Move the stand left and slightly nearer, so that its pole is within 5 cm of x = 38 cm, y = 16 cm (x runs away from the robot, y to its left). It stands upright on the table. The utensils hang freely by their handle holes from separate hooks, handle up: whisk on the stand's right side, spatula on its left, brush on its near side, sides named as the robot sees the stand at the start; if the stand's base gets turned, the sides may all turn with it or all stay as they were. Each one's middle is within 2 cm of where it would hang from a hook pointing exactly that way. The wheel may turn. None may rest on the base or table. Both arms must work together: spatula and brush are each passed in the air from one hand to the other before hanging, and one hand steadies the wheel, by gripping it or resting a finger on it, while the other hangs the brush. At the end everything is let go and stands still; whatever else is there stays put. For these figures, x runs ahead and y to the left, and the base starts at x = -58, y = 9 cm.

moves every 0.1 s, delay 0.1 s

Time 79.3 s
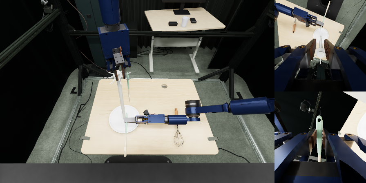C550 R485649326400504501504594534013 L483592342500600500405500469021 E500550

R505494502503500497490 L501508499
R507492503504500495490 L500513500
R507492504504499496490 L499512500
R506491504504499496490 L499511500
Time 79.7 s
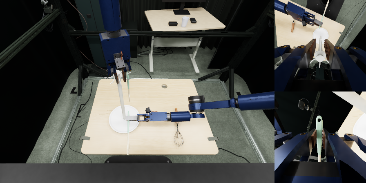C550 R487646327400509501509592538013 L483595341500600500405500468021 E500550

R506490505505499495490 L500512500
R505492505504499496490 L500509499
R505491505505499497490 L500507500
R506489505506499496490 L500507500
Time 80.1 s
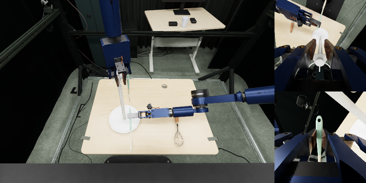C550 R489642329401516500514588545013 L483599342500600500405500468021 E500550

R505492504504499496490 L500506500
R502497502 L500503500500500500488
L500501500500500500488
L500501500500500500492
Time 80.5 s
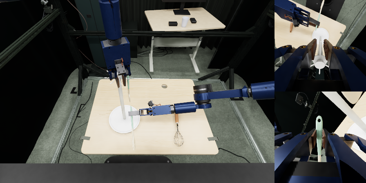C550 R490640330402519500517586549013 L483601342500600500405500468008 E500550

hold
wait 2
R502495503503499498490 L497500499500506500500
R505490505506498496490 L495500498500513500500
R504491505505499497490 L495501499500511500500
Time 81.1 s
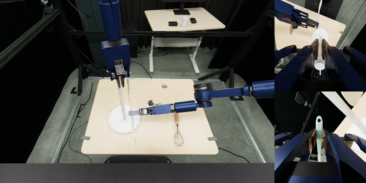C550 R491638331403522499519583553013 L482601341499600500402499478008 E500550

R504492505505498497490 L495501499500510500500
R505490506506497496490 L494500499500513500500
R504491506505498497490 L495500500500511500500
R504491505506498498490 L495500500500511500500
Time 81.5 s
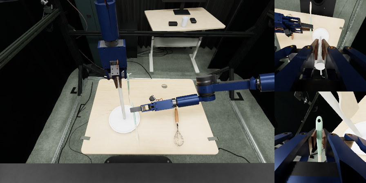C550 R493635333404527498521578559013 L480601340499600500400499494008 E500550

R504490505507498497490 L494501500500514500500
R503492505505498497490 L495501500500510500500
R503491505506498498490 L495500501500510500500
R504490506508497498490 L494500501500514500500
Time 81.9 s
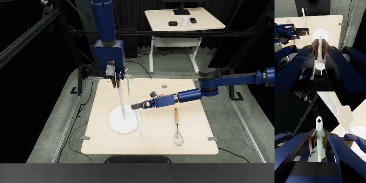C550 R495631335405531498522572566013 L478601340499600500401499513008 E500550

R504492505506497498490 L495501501500510500500
R504491506506498498490 L495501501500510500500
R504490507508497497490 L494500502500514500500
R503492505506497498490 L495500502500511500500
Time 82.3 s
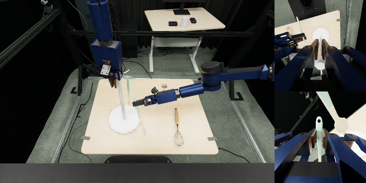C550 R496627337406535497521564574013 L476601341499600500405499532008 E500550

R503491505507497499490 L495501502500510500500
R503490507508497498490 L494501502500513500500
R502492506506498498490 L495500502499510500500
R503491505507497499490 L496500503499511500500
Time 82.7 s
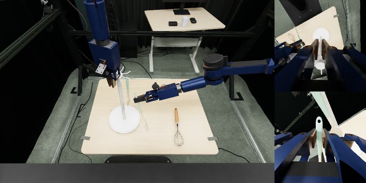C550 R497623339407537497520556581013 L474601342499600500412499547008 E500550

R504489506509496499490 L495501503500514500500
R503492506507497499490 L496501503500510500500
R502492506507497499490 L495500503500510500500
R502490507510497499490 L495500504500514500500
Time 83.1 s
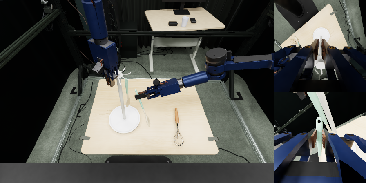C550 R499619342408539497517546587013 L472601343500600500422500562008 E500550

R502491506508498499490 L496501504500510500500
R503491505507497499490 L496501504500510500500
R503490506510496499490 L496500504500514500500
R502492506508497499490 L497500503500510500500
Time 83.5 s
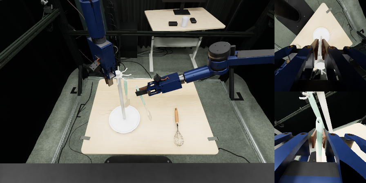C550 R500615344409541498513534593013 L471601344499600500436500577008 E500550

R501491506508497500490 L497501504500510500500
R501490507510496500490 L496501505500513500500
R502492506508497500490 L497500504500511500500
R501493505507498500490 L498500504500510500500
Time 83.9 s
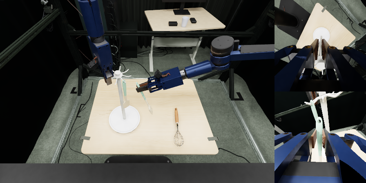C550 R500612346409542498509523597013 L469601346499600500448500585008 E500550

R501493506508498500490 L498501505500510500500
R501492506508497500490 L497501505500510500500
R501495504505498500490 L498500503500507500500
R500496503505498501490 L499500503500506500500
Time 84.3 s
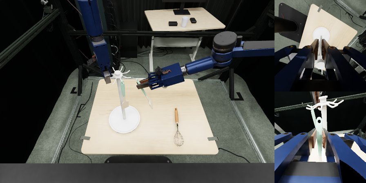C550 R501609348409542499505513599013 L468601348499600500462500592008 E500550

R499495504506498501490 L499501503500507500500
R499495504505499500490 L499501503500507500500
R500495504505498500490 L499500503500507500500
R500496503505498500490 L499500503500506500500
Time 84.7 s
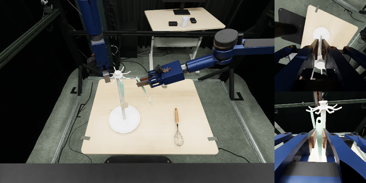C550 R501606349409541500502504600013 L468601349500600500472500596008 E500550

R499497503 L499501503500505500500
R498498503 L499501502500505500500
R497498502 L500500502500505500500
R497498502 L500500502500504500500
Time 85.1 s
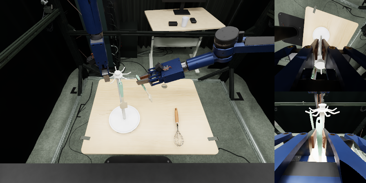C550 R500605351409541501502501600013 L468601350500600500479500598008 E500550

R498499501501500501490 L499501502500504500500
R498499502 L499501502500504500500
R498499502 L500500501500503500500
R498499501 L500500501500503500500
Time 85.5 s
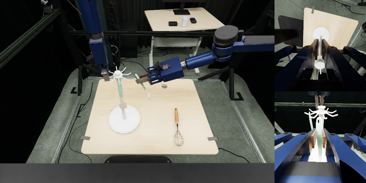C550 R499604352409540501502500600013 L467601351500600500485500599008 E500550

R499499501 L500501502500503500500
hold
R499501501 L500500501500503500500
R498502500 L499500502500505500500
